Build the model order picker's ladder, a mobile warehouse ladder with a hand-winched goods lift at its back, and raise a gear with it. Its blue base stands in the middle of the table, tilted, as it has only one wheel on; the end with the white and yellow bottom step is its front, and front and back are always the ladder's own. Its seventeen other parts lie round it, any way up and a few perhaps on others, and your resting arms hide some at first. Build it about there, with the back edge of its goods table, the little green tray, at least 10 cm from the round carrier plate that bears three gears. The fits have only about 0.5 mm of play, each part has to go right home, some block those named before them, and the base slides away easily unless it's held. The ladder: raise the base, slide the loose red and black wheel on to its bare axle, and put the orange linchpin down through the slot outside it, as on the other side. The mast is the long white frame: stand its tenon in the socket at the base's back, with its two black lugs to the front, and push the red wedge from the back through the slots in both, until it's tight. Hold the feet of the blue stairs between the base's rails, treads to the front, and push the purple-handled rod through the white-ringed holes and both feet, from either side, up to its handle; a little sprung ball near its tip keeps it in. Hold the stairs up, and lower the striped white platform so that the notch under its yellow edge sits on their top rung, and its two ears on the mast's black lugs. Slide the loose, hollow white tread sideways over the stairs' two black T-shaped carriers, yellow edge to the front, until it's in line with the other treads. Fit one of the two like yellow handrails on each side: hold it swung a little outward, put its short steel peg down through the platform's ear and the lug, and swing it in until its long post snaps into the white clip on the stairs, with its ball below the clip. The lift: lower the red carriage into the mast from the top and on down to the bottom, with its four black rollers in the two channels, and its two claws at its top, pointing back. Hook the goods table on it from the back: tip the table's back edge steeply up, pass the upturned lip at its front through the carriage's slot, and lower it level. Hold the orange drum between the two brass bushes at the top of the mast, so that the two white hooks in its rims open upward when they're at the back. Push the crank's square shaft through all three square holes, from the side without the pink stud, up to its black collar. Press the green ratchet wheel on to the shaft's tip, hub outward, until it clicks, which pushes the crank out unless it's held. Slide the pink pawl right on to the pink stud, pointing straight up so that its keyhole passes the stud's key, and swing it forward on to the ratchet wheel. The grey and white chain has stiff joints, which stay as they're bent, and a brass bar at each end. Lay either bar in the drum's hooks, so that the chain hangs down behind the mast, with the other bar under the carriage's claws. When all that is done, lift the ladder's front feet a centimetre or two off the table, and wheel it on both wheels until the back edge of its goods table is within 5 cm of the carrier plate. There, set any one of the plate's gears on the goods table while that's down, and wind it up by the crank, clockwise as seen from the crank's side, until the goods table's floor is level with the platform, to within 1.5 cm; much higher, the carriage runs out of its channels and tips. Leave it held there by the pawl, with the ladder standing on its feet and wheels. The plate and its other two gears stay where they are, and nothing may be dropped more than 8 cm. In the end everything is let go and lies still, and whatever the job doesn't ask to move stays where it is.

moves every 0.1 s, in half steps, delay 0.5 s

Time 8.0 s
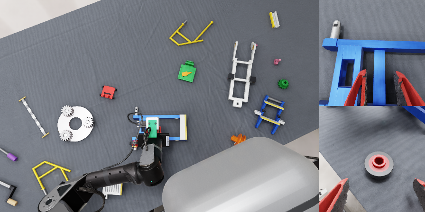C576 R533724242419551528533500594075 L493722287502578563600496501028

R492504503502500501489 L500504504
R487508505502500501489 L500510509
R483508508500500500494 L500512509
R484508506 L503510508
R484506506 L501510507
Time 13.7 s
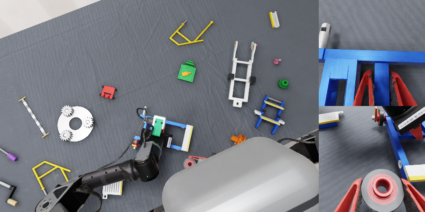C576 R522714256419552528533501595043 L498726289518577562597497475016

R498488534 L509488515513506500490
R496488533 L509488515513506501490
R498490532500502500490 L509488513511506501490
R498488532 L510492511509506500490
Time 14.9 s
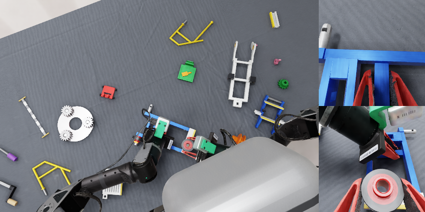C576 R520708272420553528536505593043 L501728290525572565593500464016

R497496536496502498490 L503494503
R499498526 L503494503
R497498525498504499490 L503494503
R495502526494504499490 L503494503
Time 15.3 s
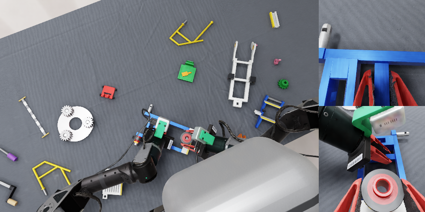C576 R519707278421554528537508592043 L501728290525572565593500464016

R493500534494504499490 L503494503
R494500537494506499490 L501496503
R494498537495506498490 L501496503
R493500534495504498490 L501496503
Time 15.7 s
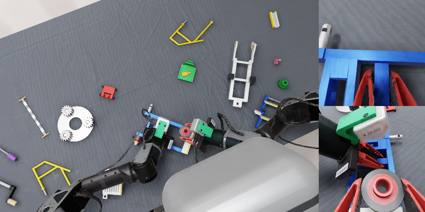C576 R519707282422556527539510592043 L501728290525572565593500464016

R491498533494504499490 L501496503
R495500535494506499490 L501496503
R493500534492506498490 L501496503
R491502533490506498490
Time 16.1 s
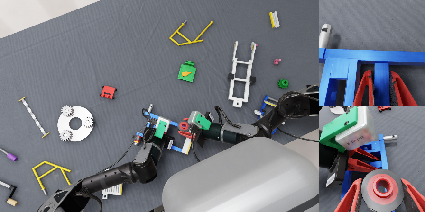C576 R518708288423558526542515590043 L501728290525572565593500464016

R489502534490508498490
R489502534490508498490
R488502532489506499490
R488498527491506500490
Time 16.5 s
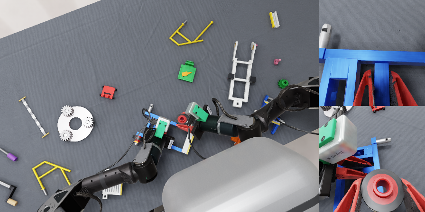C576 R516708294424560525545520587043 L501727290525572565593500464016

R489502528489508499490
R488504527486508498490
R486504531486508498490
R483502532486508498490
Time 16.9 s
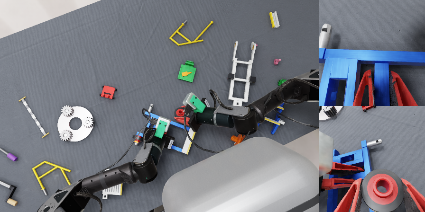C576 R514709300427564524550526583043 L501727290525572565593500464016

R487502523490506498490
R488502521489508499490
R486506522483510499490
R483506527481512498490
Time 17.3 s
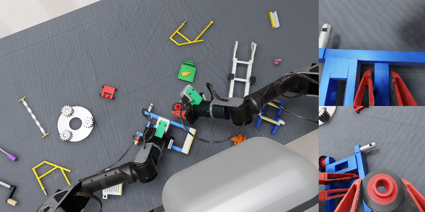C576 R513710305429567521555533577043 L501727290525571565593500464016

R485502524486508498490
R485504519484508497490
R483506523479512497490
R482506525479512497490
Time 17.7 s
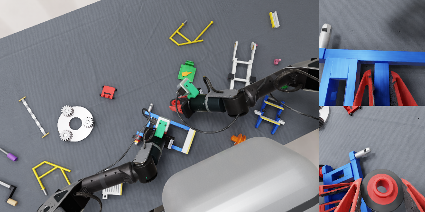C576 R511712309432571518560540569043 L501727290525571565593500464016

R480506524477514498490
R479508521473516496490
R482506516479512497490
R480506515478512496490
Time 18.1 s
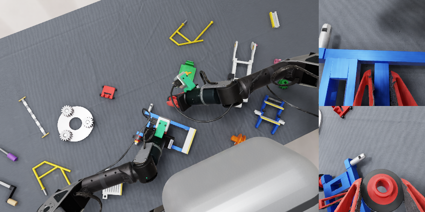C576 R508714313435575513566547559043 L501727290525571565593500464016

R477510516471516496490
R482504516481512498490
R482504511481512498490
R481508509471516496490
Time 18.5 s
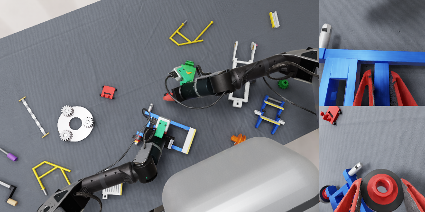C576 R506716317438578507572554543043 L501727290525571565593500464016

R484506510481512498490
R482504510483512499490
R480508504475514497490
R482506505479512497490
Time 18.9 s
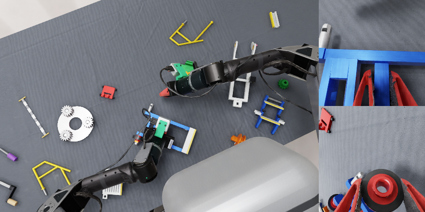C576 R503718318440580499577558527043 L501727290525571565593500464016

R483504503481510498490
R484504501479512497490
R483506503479512497490
R482504501481510498490
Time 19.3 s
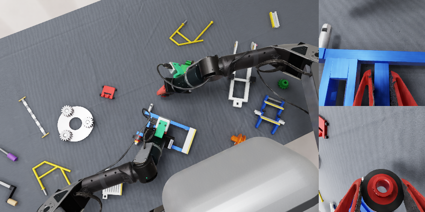C576 R500720319442581491581559508043 L501727290525571565593500464016

R485504500486510498490
R487504499487508499490
R489506495486506498490
R490506498487506499490
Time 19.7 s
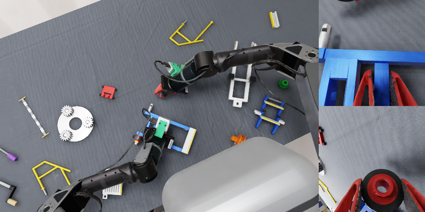C576 R498722319443580483582557493043 L501727290525571565593500464016

R492504498494504499490
R495504498496504500490
R494504495494504499490
R494506493494502499490
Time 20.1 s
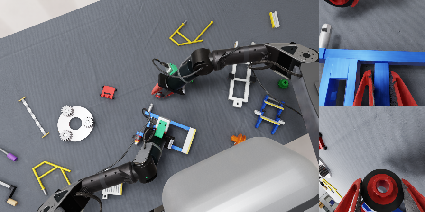C576 R496723319443579478582554482043 L501727290525571565593500464016

R495506491494502499490
R496506494
R496506494496502498490
R496504494496502500490
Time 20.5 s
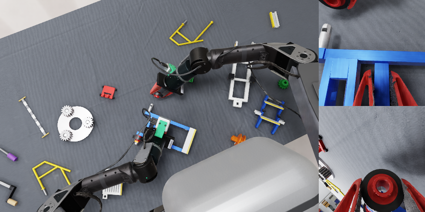C576 R495723319443579477582553478043 L501727290525571565593500464016

R496504494496502500490
R498506495496504500490
R496506494496504500490
R496506494495502498490
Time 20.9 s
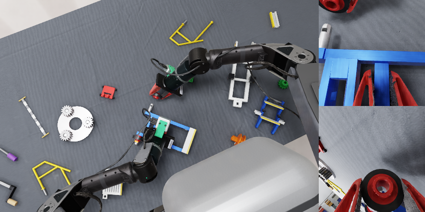C576 R494723318443578475582552476043 L501727290525571565593500464016

R495506496
R495504496496502500490
R496504494
R498506495496502498490
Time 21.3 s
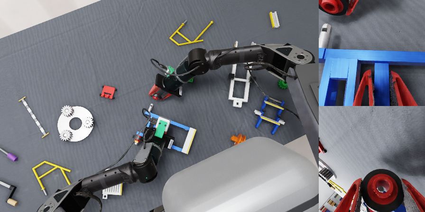C576 R493724317443578474582551473043 L501727290525571565593500464016

R499504497
hold
hold
hold
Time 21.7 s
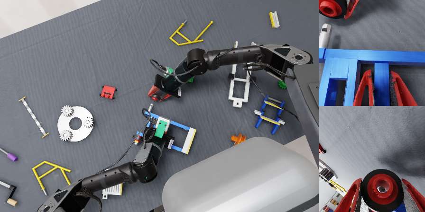C576 R493724317443577473582550471043 L501727290525571565593500464016

R499504497497500501490
R497506497
R497506497497500503490
R495504496495498502490
R499506497
R496506498497500501490
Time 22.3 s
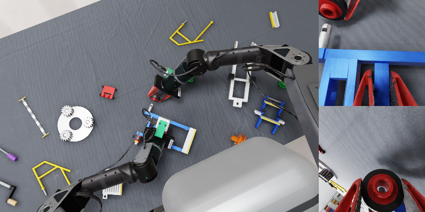C576 R492725316443577472582549470043 L501727290525571565593500464016

R499504497
hold
hold
hold
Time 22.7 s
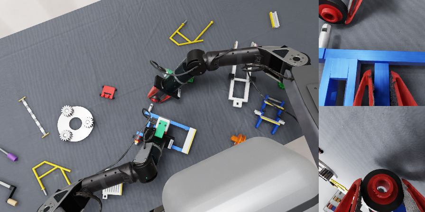C576 R492726316442576470581549469043 L501727290525571565593500464016

R499498497
R497498497499498502490
R497498497
hold
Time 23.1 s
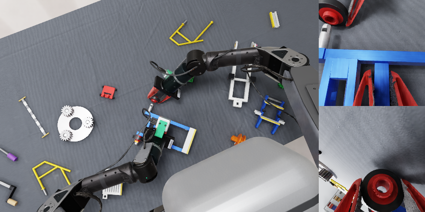C576 R492727315442576469581549468043 L501727290525571565593500464016

hold
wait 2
R497500497
R496500494
R497500492
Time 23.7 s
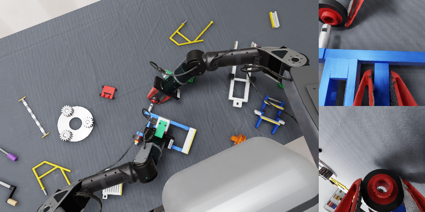C576 R491726315442575469581550469043 L501727290525571565593500464016

R497500492
R497500492
R497500492
R498500495
R499500493
R497500492
R497500492
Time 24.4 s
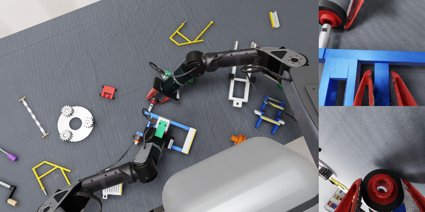C576 R491726314442575469581549469043 L501727290525571565593500464016

R497500492
R497500492
R497500492
R499498493
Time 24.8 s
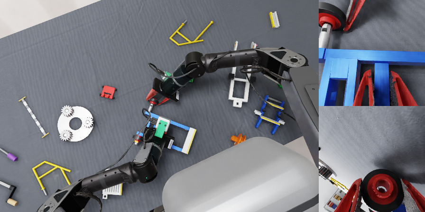C576 R491727313442575469581549468043 L501727290525571565593500464016

R500498496
hold
hold
hold
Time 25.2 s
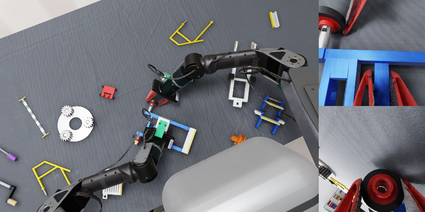C576 R490727312442575469581549468043 L501727290525571565593500464016

R498500495
R496500489
R496500485
R495500487
R495500487
R495500487
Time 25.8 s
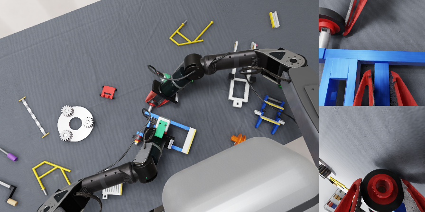C576 R490726311442575469581549469043 L501727290525571565593500464016

R495500487
R496500489
R497500492
R497500492
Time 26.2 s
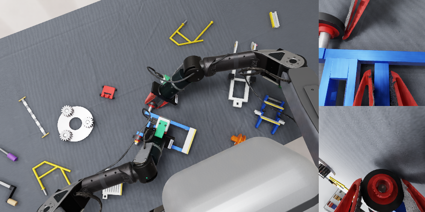C576 R489726310442575469581549468043 L501727290525571565593500464016

R497500492
R497500492
R497500492
R497500492
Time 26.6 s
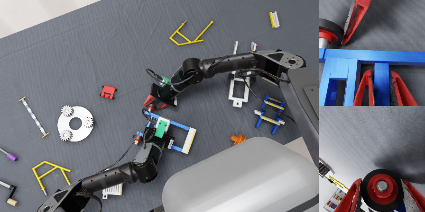C576 R489726308442575469581550469043 L501727290525571565593500464016

R497500492
R495500491
R495500491
R496500489
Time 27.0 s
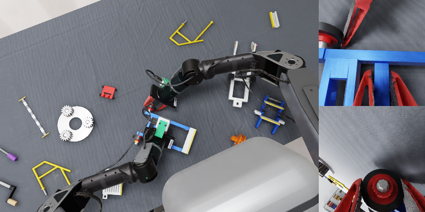C576 R488726307442575469581550469043 L501727290525571565593500464016

R497500492
R498500495
hold
hold
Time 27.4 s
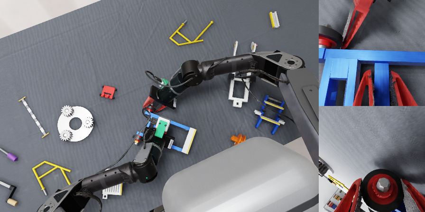C576 R488726306442575469581550468043 L501727290525571565593500464016

hold
hold
R501500498500500500520
R501500498500500500520
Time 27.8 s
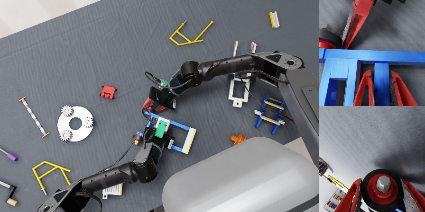C576 R488726305442575469581550469043 L501727290525571565593500464016

R501500498500500500517
R503502503 L500500500
R508498506 L501500498
R511494509
R515484511
R517478516
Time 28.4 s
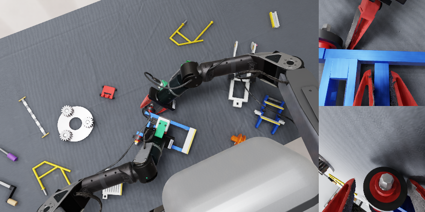C576 R487726305441574469580550468061 L501727290525571565593500464016

R516476518
R513476519
R512478517
R507478514502502501473 L501504498500500500514
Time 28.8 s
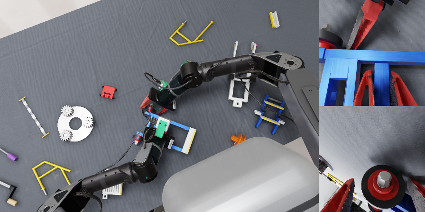C576 R488726304442575468581549469062 L501727290525571565593500464016

R503478512502502501473 L501506498499500502507
R500478509501500503485 L500512496
R500480509 L491530487488496501500
R500484509 L487532485488496501500
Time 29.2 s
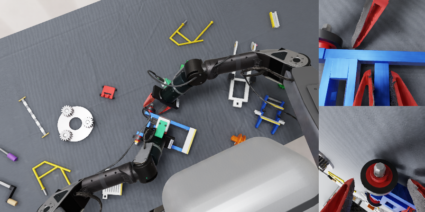C576 R491722305442575468581549469062 L501727290525571565593500464016

R498488508 L487532485490496502500
R500492509 L484530486489496504500
R500494509 L485532484488496503500
R500494509 L485530484488496501500
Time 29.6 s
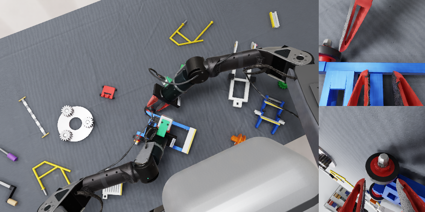C576 R491720306442575468581550469036 L504724292527568568593501462023

R499494506 L483526484490496502500
R498496504 L485516484492496503500
L491510487495498502500
L493506486
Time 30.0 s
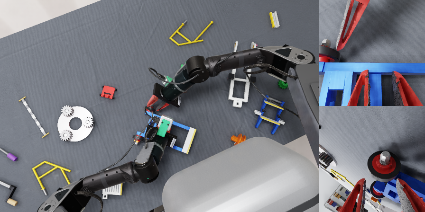C576 R491719306442575468581550469036 L504724292528568568592500462023

L492504488
L492506488
L492506488
L492506488
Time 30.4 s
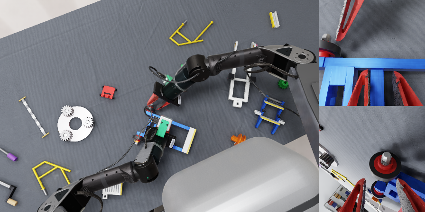C576 R491718307441575468581550469036 L503725291526570567593500463023

L492506490
L492508490
L492506490
L492506490
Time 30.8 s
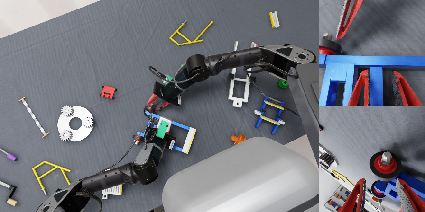C576 R491718307441575468581550469036 L503724290527570567593500463023

L492506490
L491506491
L493504492
L493504492
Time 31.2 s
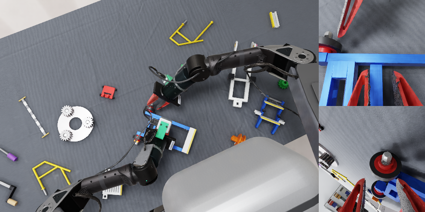C576 R491718307441575468581550469036 L503723289527570567593500463023

L493504492
L493506492
L493508492
L493508492
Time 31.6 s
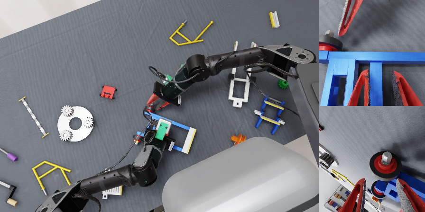C576 R491718307441575468581550469036 L502723289527570566593500462023

L492508494
L495506496
L497504497
L498504499
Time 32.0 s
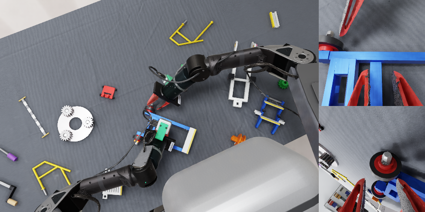C576 R491718307441575468581550469036 L502722288527570566593500462023

hold
hold
hold
R506502507499504497500
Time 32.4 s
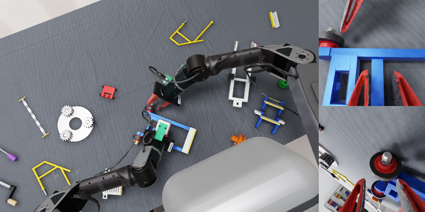C576 R491718307441575468581550469036 L501723288526571566593500463023

R522504528495516491500
R543508555490530484500
R568510582486544478500
R587510599483554475500
R602510608483562475500
R610506610481566474500
R615504603482564476500
R609500594485560480500
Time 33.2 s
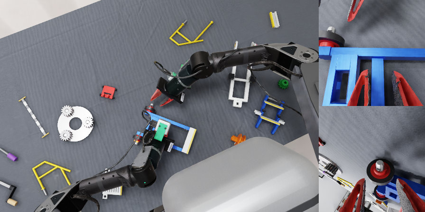C576 R498719314443578473577539450036 L501723288526571566593500463023

R599498576486554483500
R577498557490542489500
R550498536494526493500
R526500516497510497500
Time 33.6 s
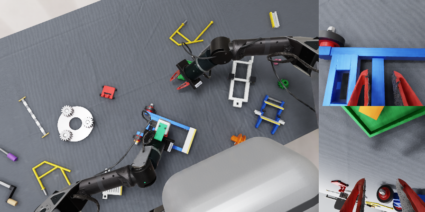C576 R517720334448584486552517416036 L501723288526571566593500463023

R508500506
hold
hold
hold
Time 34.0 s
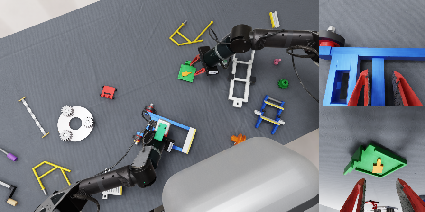C576 R533720346453588494525507403036 L501723288526571565593500463023

L497492492
L492478479
L491474476
L493484486
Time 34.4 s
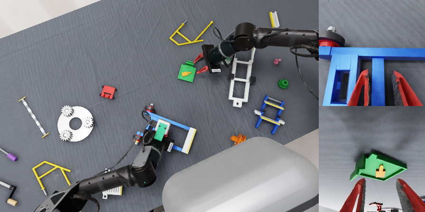C576 R534720346453588494524506403036 L501723288526571565593500463023

L495494498
L497496501
hold
hold
hold
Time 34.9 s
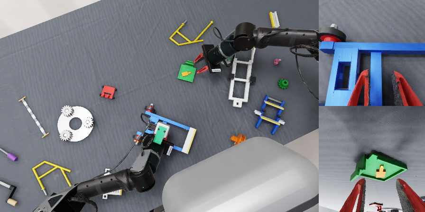C576 R534720346453588494524506403036 L500720284526571565593500463023

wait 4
R498500499
R496502498
R491510496500500500481
R487516494499500502481
R486520492499500502490
R491522491
R491522491
